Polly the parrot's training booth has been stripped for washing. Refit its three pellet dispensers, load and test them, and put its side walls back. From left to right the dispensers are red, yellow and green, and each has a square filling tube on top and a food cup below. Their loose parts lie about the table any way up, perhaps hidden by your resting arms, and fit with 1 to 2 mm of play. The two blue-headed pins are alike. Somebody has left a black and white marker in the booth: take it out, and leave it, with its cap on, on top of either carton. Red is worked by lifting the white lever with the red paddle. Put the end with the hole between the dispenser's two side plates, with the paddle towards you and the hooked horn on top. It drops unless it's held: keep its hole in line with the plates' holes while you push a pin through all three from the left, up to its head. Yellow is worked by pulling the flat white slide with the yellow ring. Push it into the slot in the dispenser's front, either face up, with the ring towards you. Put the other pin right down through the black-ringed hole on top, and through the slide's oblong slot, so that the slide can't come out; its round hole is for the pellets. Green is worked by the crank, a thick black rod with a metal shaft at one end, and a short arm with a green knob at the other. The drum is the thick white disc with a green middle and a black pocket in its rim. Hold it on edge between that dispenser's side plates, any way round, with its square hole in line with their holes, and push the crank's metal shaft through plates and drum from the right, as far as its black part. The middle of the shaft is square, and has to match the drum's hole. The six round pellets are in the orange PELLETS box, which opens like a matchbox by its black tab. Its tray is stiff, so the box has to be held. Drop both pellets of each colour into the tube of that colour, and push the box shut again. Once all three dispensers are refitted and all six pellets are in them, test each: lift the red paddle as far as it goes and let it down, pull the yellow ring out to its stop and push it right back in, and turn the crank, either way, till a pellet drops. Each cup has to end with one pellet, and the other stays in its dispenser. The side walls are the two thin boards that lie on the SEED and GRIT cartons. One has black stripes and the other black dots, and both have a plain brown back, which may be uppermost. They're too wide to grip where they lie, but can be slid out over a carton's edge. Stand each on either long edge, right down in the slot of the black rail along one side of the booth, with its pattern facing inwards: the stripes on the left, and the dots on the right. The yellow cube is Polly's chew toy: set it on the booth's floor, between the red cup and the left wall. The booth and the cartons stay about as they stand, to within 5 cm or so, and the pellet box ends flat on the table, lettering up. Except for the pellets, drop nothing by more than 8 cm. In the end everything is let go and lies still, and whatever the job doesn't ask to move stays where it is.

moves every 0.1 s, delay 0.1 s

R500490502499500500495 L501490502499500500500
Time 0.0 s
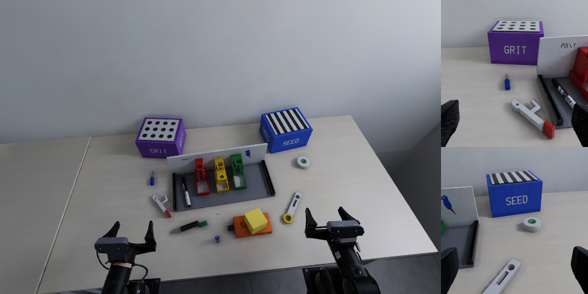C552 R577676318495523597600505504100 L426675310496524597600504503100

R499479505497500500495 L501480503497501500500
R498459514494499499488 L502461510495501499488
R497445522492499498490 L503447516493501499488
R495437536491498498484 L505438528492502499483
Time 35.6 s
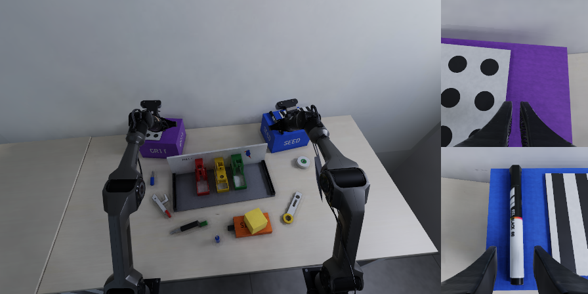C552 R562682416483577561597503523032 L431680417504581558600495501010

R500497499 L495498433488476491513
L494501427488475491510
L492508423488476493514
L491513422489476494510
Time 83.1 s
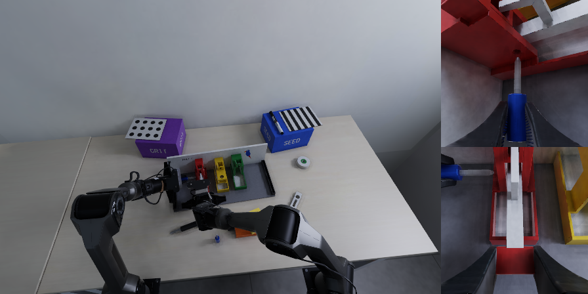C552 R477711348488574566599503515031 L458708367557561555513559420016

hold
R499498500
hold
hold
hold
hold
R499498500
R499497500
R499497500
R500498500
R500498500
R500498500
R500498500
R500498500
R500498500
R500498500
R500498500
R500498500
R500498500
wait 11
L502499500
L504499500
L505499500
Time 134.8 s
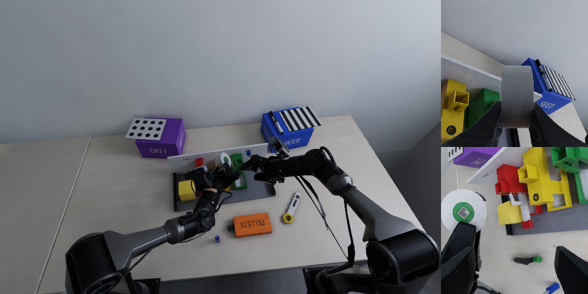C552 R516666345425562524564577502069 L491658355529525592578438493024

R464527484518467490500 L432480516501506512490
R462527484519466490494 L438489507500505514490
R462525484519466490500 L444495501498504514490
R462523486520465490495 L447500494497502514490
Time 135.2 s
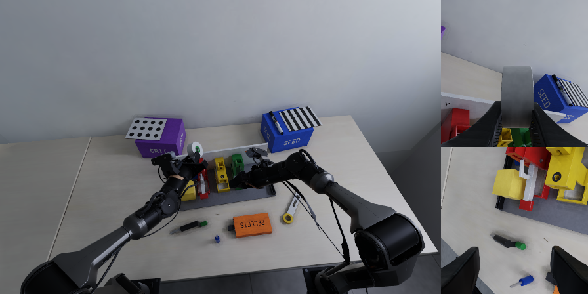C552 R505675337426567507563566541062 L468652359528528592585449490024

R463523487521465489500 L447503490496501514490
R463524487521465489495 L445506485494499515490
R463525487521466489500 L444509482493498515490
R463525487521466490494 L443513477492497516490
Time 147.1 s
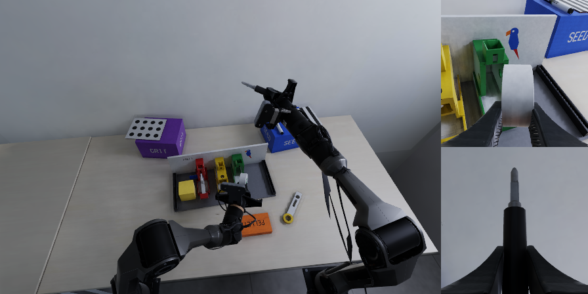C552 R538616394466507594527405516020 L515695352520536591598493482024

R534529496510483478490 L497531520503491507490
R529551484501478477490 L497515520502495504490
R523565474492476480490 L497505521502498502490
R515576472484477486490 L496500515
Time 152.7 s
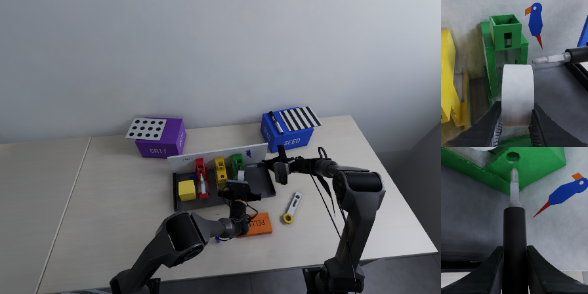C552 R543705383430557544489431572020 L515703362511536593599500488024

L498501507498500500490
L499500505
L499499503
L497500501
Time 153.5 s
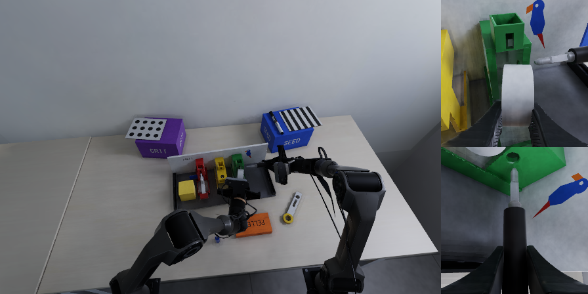C552 R543705383430557544489431572020 L514704363512538592599501487024

L494498500
L496497500
L496497500
L496497500
L496497500
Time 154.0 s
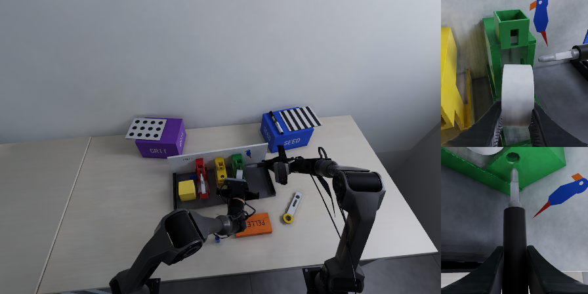C552 R543705383430557544489431572020 L513704363512538592599501487024

L497498500
L498499500
hold
hold
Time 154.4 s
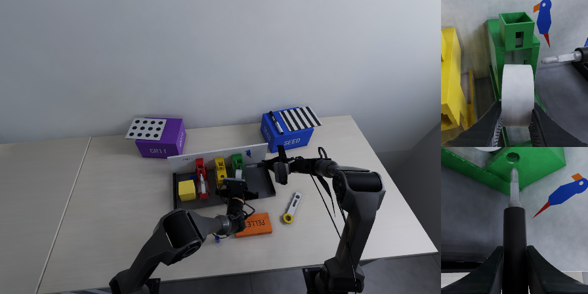C552 R543705383430557544489431572020 L512703363511538592599500488024

hold
L500499502
L500499503
L500499503
L500499503
L500499503500498500490
L501499503500495500490
L502499503500493500490
L503501502500493501490
L502502501500492501490
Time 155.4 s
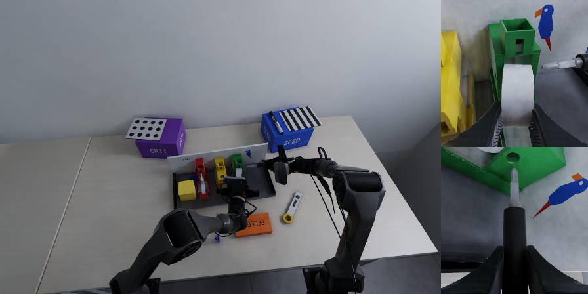C552 R543705383430557544489431572020 L513702365508538592600499492024

L501503501500492501490
L501503501500492501490
L501503501500492501490
L502503501500492501490
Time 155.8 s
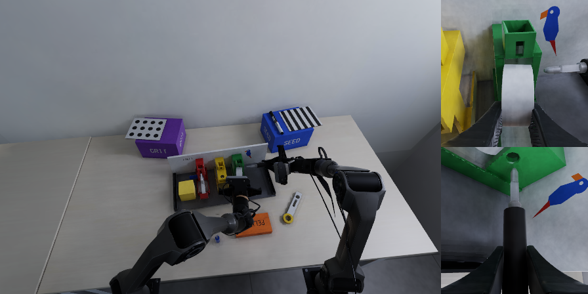C552 R543705383430557544489431572020 L513702365501539592600499500024

L502503502500492502490
L502503503500493502490
L502503503500493502490
L502503502500493501490
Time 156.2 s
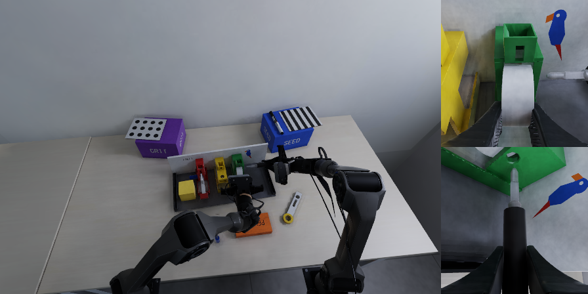C552 R543705383430557544489431572020 L514702367493538592600499508024

L502503502500493501490
L502503500500495501490
L502504498500497502490
L501504497
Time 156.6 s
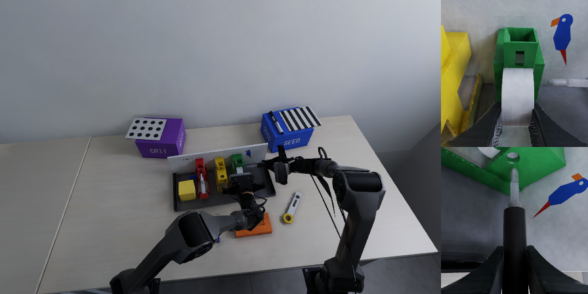C552 R543705383430557544489431572020 L514702368488538592599499514024

L501504497
L501504497
L501504498
L501503498
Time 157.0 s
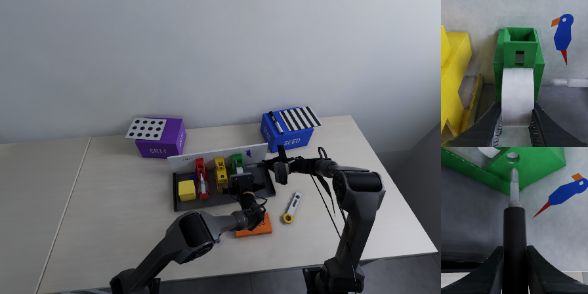C552 R543705383430557544489431572020 L514702368487538592599499514024

L501503498
L501503498
L501503498
L501503498
L501502498
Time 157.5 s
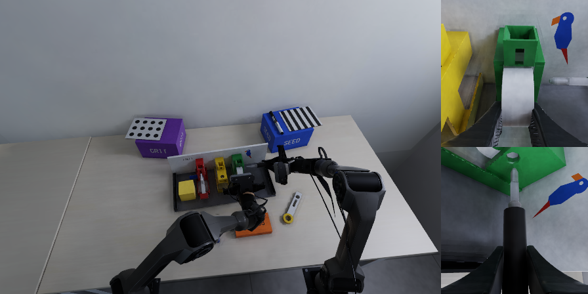C552 R543705383430557544489431572020 L514703368487538592599500514024

hold
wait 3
R498500500 L500500504
R496500499500499500490 L500499507501500500490
R497500499 L500499507
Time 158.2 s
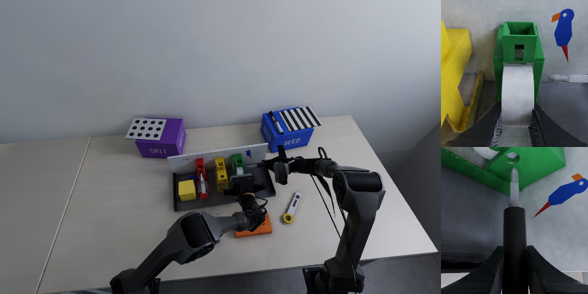C552 R543705383430557544489431572020 L514703368487538592599500514024

R496501499 L500499507502501500490
R496501499 L500498509
R496500499 L500497509502500499490
R497500499 L500497510
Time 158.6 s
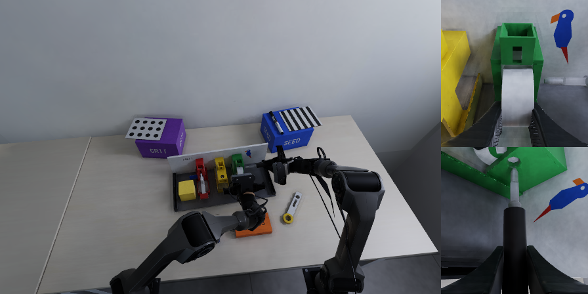C552 R541705382430557543489432572020 L514703369486537592599501515024

L500497511503500499490
L500497510
L500498508
L500498505
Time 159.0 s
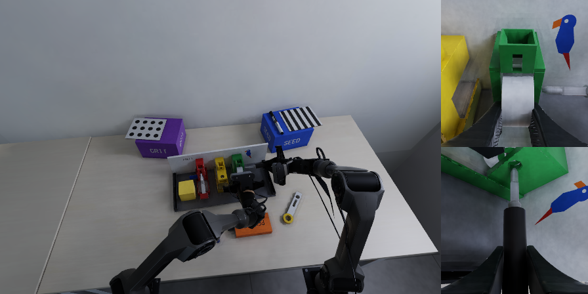C552 R541706382430557543489432572020 L514703371486535592599501515024

L501497504
L501497503
L501498503
L501498503
L501498503
L501498503
L501497503
L501498503
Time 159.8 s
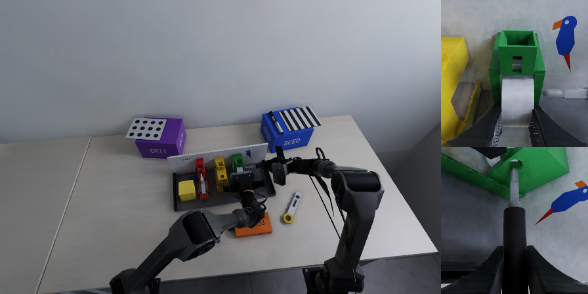C552 R541706382430557543489432572020 L514703372486535593599500515024

L501498502
hold
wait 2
L500499501
L499499502
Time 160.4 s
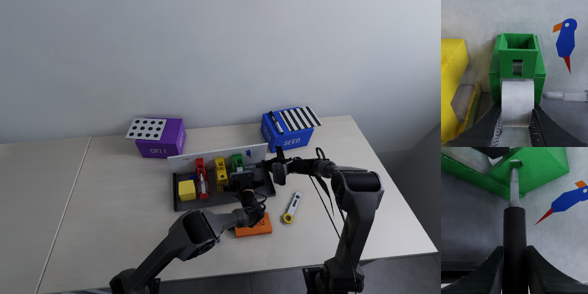C552 R541706382430557543489432572020 L514703372486534593599500515024

hold
hold
hold
hold
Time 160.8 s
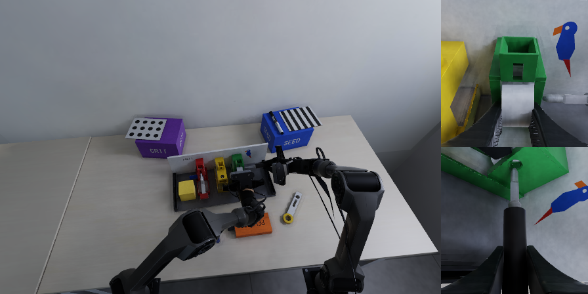C552 R541706382430557543489432572020 L514702373486534593599500515024

R498500500
R497500500
R495500500
R495500500
R494499500
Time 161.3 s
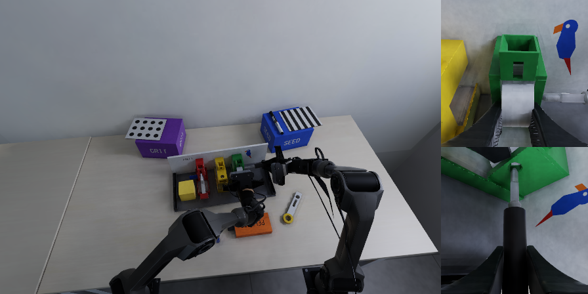C552 R540706382430557543489432572020 L514703373486535593599500515024

R494499499
R494500499
R494500500
R494500500
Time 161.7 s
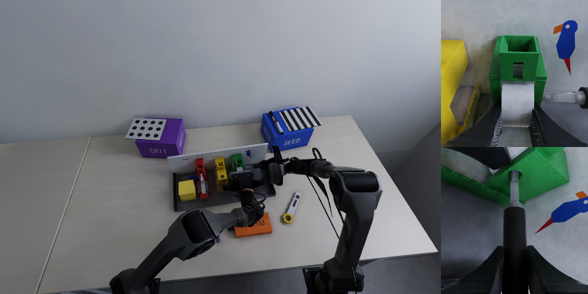C552 R538706382430557543489432572020 L514703373486535593599500515024

R494500500
R494500500
R494500499
R494500499
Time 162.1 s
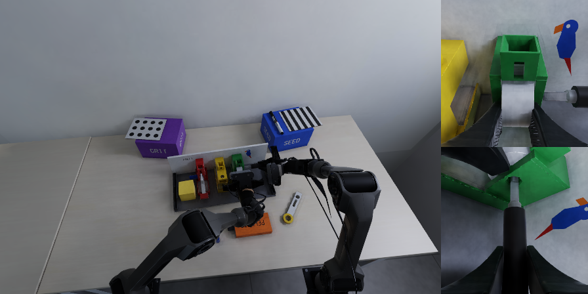C552 R536705382430557543489432572020 L513703373486535593599500515024

R494500499
R494501499
R494501499
R494500499
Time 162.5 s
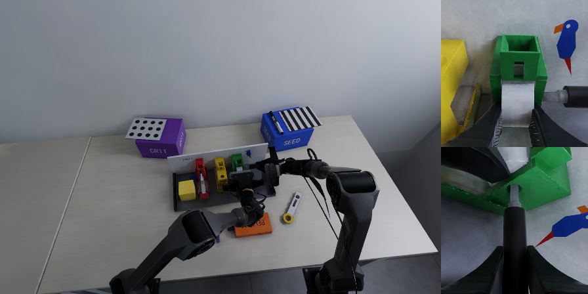C552 R534705381430557543489432572020 L513703373486535593599500515024

R494500499
R494501499
R494501499
R494501499
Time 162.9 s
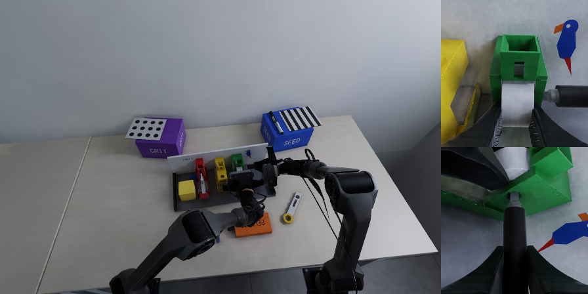C552 R532705381430557543489431572020 L513703373486535593599500515024

R494501499
R494501499
R494501499
R496500499
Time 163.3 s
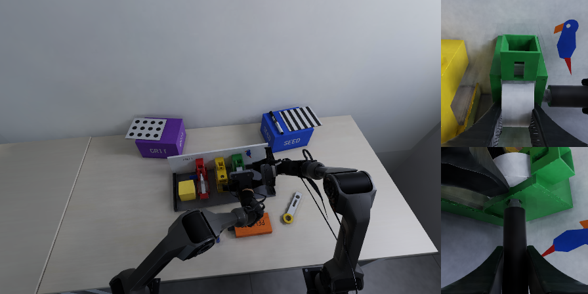C552 R530705381430557544489431572020 L513703373486535593599500515024

R496501499
R496501499
R496501499
R496501499
R496501499
R496501500
R497501500
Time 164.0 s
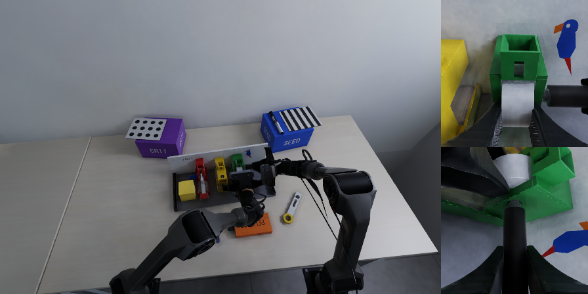C552 R529705381430557544489431572020 L513703373486535593599500515024

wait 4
R499500500
R497500500
R495500499
R493500499
R494500499
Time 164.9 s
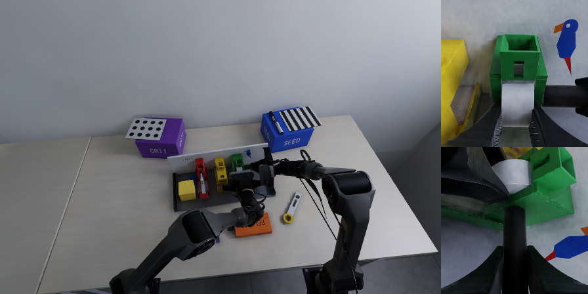C552 R528705380430557543489432572020 L513703373486535593599500515024

R496500500
R496500500
R496500500
R496500500
R496500500
R497500500500499500515 L500500500500499500515
R497500500500499500515 L500500500500499500515
R497500499500499500513 L500500500500499500513
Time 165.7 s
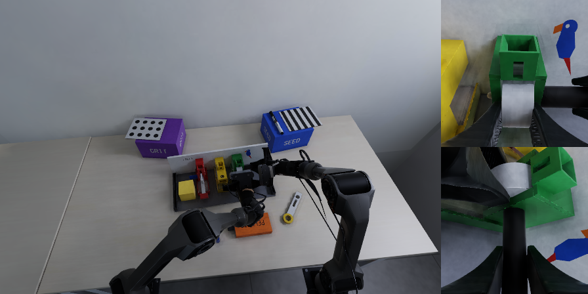C552 R527705380430557543488432572032 L514702373486534593599499515036

R502500501 L499503499
R505500502 L499504499
R505501502 L499504499
R505500502 L499504499
R513496498 L500501490
R520492494 L501499482
